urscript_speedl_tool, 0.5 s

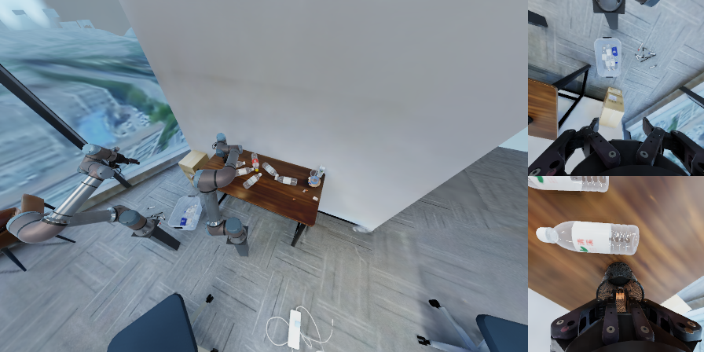R -400 1030 1166, -11 94 32, -95 0 -32, 18. L -1076 863 875, 4 88 48, -100 1 6, 87. Camera 1125, 0 76 65, 100 0 0

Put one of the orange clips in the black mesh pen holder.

speedl(in_tool([0.000, 0.001, 0.011, 0.00, 0.00, 0.00]), a=5) # right
rq_move(165) # right
speedl(in_tool([0.000, 0.000, 0.000, 0.00, 0.00, 0.00]), a=5) # left
rq_move(1) # left
